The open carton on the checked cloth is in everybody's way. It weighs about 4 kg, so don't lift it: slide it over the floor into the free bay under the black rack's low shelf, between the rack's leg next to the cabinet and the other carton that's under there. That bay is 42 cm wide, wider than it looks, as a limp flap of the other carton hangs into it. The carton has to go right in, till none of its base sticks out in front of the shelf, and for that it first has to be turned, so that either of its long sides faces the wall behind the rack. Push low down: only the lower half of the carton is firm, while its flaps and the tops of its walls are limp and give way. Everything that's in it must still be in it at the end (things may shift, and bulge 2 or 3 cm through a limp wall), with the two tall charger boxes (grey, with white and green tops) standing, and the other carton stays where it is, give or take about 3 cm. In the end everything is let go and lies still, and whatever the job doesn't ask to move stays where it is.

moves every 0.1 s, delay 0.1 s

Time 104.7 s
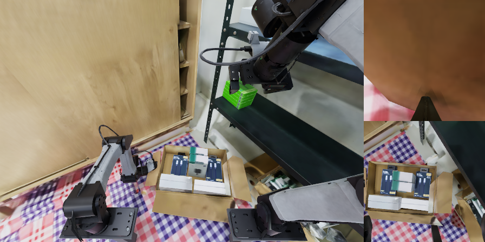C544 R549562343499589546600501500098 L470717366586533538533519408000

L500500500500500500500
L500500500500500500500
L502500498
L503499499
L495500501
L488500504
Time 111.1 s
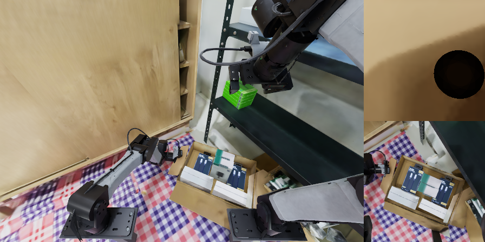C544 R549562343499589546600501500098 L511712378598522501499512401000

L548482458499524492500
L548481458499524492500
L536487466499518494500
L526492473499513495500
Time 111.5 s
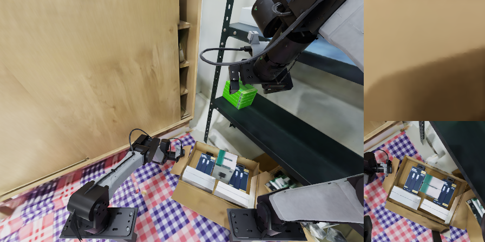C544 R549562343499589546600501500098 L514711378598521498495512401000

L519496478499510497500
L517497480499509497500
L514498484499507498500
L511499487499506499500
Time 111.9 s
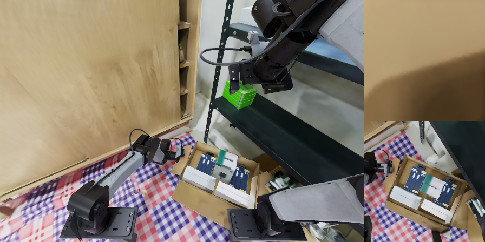C544 R549562343499589546600501500098 L515711378598521498495511401000

L509500490500504499500
L508501492500503499500
L506502494500502500500
L504503496
L502503498500500501500
L501504501
L501503500
L501503501
L501502501
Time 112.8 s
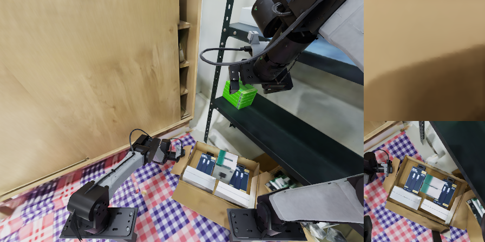C544 R549562343499589546600501500098 L515712377598522498495510401000

L501502501
L501501501
L501501501
L501501501
L501501501
L501502501
L501502501
L501501501
L501500501
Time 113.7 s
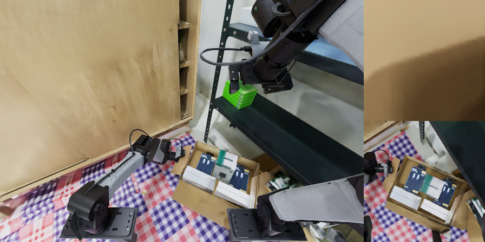C544 R549562343499589546600501500098 L515712377598522497495510401000

L501500502
L501500502
R492511500 L499501506501496503500
R485521500501499499500 L497503511500493505500
R479531499501499498500 L499501523500490508500
R480531497503500497500 L502493537502488510500
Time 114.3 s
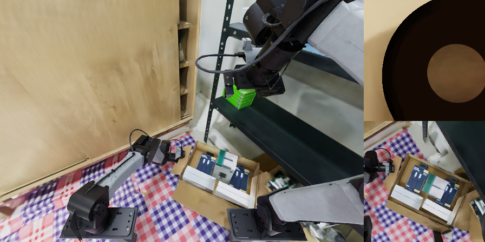C544 R545567343498589545600501503098 L514715376597525499497508400000

R481531496504501497500 L505486548503486511500
R489520496503502498500 L507478548506489508500
R489521497503502498460 L508460547508491506500
R486523499505502498460 L507448544507492505500
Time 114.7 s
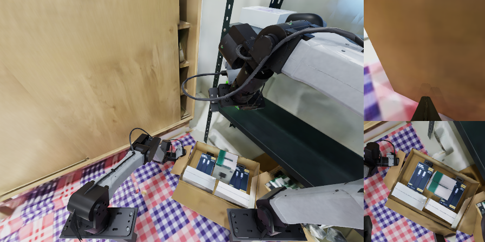C544 R537578342499589545600498506088 L513718381593536508507503400000

R481530497505501498460 L505440542506492506500
R489522498504502498460 L505448537506493504500
R490521498504503498460 L501449527505495504500
R486524499505502498473 L496451515503496504500
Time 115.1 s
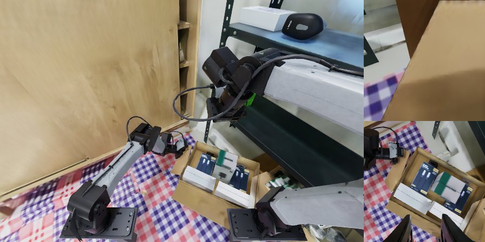C544 R531588341499588547600497509019 L513706389590541514513506401000

R482531497504501497489 L493447510502496504500
R489524498503502497500 L496451516504497502500
R489526499503502497500 L494448517505497502500
R486529499504502498500 L490447511504497502500
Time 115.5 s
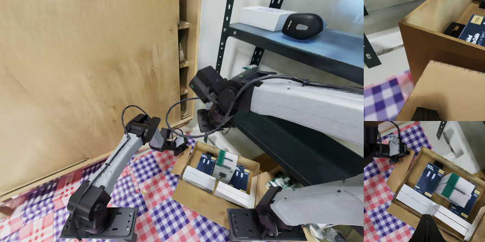C544 R525597340499587549599495510000 L511696387588545514514503401000

R482536497504501497500 L485444507504497503500
R489528497503502496500 L487451513505497502500
R490527498503502496500 L484450514506497501500
R487527499505502497500 L481451509505497502500
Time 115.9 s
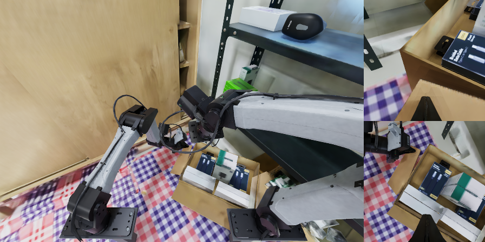C544 R518607339499586551599494512000 L509685384587547513514501401000

R483535497504501497500 L479448504503498502500
R490528496503501497500 L484453510505498501500
R491527497504502497500 L484451510507498501540
R487528497505501497500 L482451504505498501540
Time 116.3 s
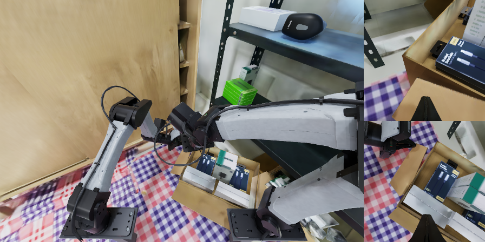C544 R512617338499585553599492514000 L504676382586550513515500401008

R484535496505501496500 L478448500504498501540
R491528496504501496500 L483454506506498500540
R492526496504502497500 L483453506506498500540
R488527497505501498500 L481453499504499500530
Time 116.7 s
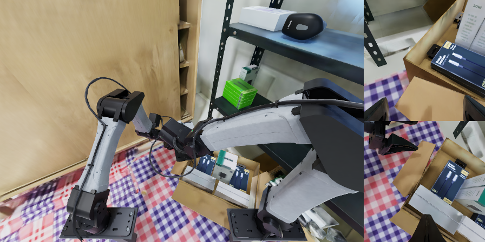C544 R506627336500583555598490516000 L499665379584552513516499401076

R485535495505500497500 L478449496504499500515
R492528495504501496500 L483454503506499499505
R493527495505501497500 L483453502507499499500
R489528497506501499500 L482454495504499499500
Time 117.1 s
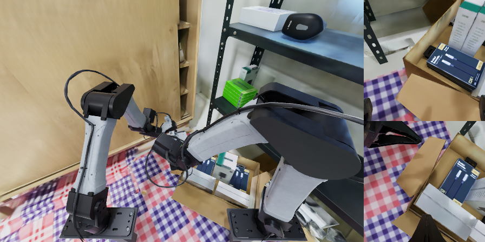C544 R501637334499582557598488518000 L494656376583554513517498401098

R487536495506500497500 L478450492504499500500
R494528495504501496500 L483456499506499499500
R493526496505501497500 L484455499507499499500
R486526499507500500500 L482457493504499499500
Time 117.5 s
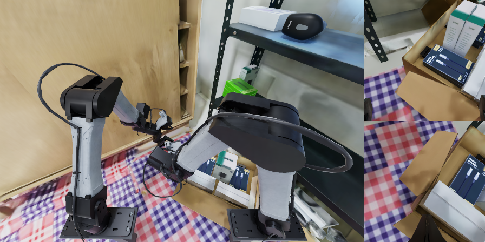C544 R496649332500581559597486520000 L488646372582555513518497402098

R482533497507499499500 L479452489504499499500
R487524498506500498500 L483457497507499498500
R483521500507500500500 L483458496507499498500
R478522502508500502500 L482459490504499499500
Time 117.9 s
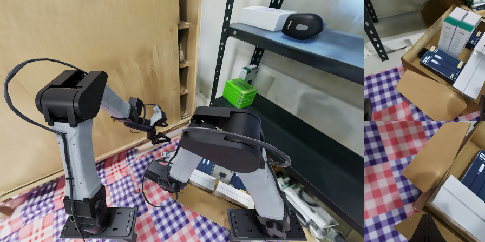C544 R493660330500579561596483522000 L483636368582556514519496402098

R477530500508499501500 L479454487504498499500
R485523500507500500500 L484459494507499499500
R487523499507500500500 L486463495507499499500
R485525499508500501500 L486468492505499499500
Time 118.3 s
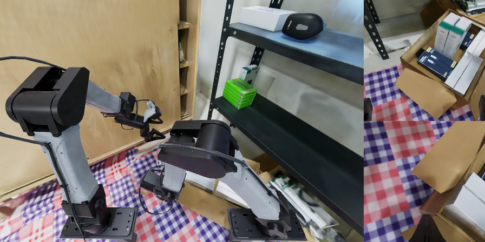C544 R488670328499577564595482524000 L478626364581557514521495402098

R484533496508500501500 L484466491504498499500
R490525497507500500500 L487469494506499499500
R494525496508501500500 L490473496506499499500
R494527496509501501500 L492477496505499499500
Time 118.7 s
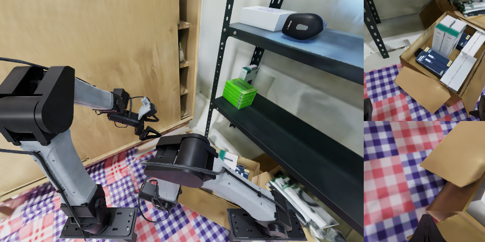C544 R485681326498574567595480526000 L475620361581557515522495402098

R495534493509500500500 L491476496505499499500
R499526494507501499500 L492478498505499498500
R503524495508501499500 L494482500505499498500
R503525496509502501500 L496485502505499498500
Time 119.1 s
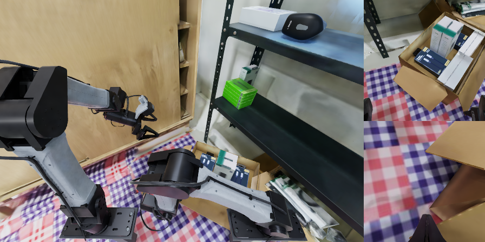C544 R485693323498572570594477526000 L473617359580558515522495403098

R507533493510502500500 L497486502505499498500
R509525494508502499500 L497486502504499499500
R511523497509503499500 L497486501504499499500
R511523499510504500500 L497486502504499499500
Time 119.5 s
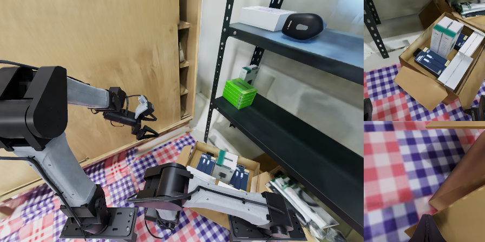C544 R488704320500568573593473525000 L473617359581557515522495403098

R516530498511504499500 L497486502505499499500
R517522498509503498500 L497486502505499499500
R520520502509504497500 L497486502504499499500
R517518505510505498500 L497486501504499499500
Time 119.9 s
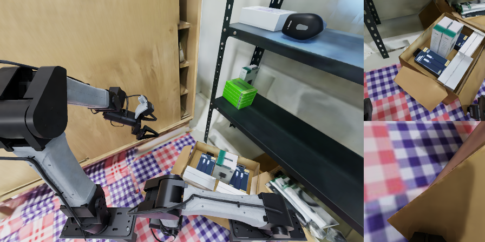C544 R493713318503564576593469522000 L473616359581557515522495402098

R516518505510504498500 L497486502504499499500
R517514508508503498500 L497486502504499499500
R514509511507503499500 L497486502505499499500
R510506513507502499500 L497486502505499499500
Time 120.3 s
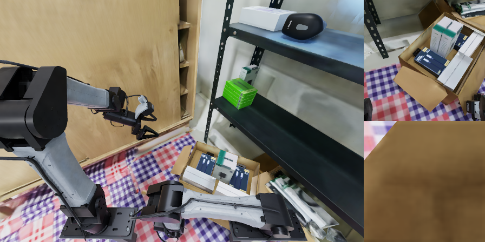C544 R499720319508561579592465518000 L473616359581557515522495403098

R506503513506502500500 L497486502504499499500
R506501513505501498500 L497487502504499499500
R506500512505500498500 L497487502505499499500
R505500512505500498500 L497487502505499499500
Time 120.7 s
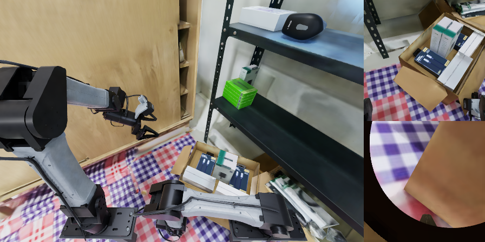C544 R501723321509559580593466515000 L473616359581557515522495403098

R506500511504500498500 L497487501504499499500
R507500511504500498500 L497487501504499499500
R507500512504500498500 L497487502504499499500
R508500509504500497500 L496487502504499499500
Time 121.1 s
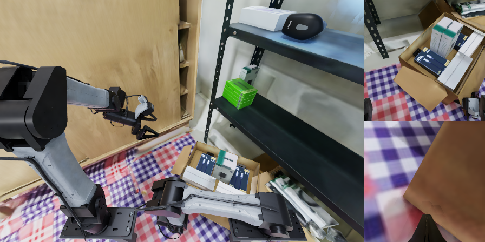C544 R500723324508559580593467515000 L473616359581557515522495403098

R509499506503500496500 L497487502504499499500
R507498504503500497500 L497487502504499499500
R505498503503500498500 L496487502504499499500
R505498503504500498500 L497487502504499499500
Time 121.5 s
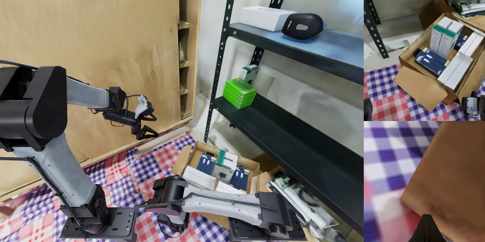C544 R501724325508559581593466515000 L473616359581557515522495402098

R506498503503500498500 L497487503505499499500
R506498503503501498500 L497486503505499499500
R506498503503501498500 L497487502504499499500
R506498503503501498500 L497487502504499499500
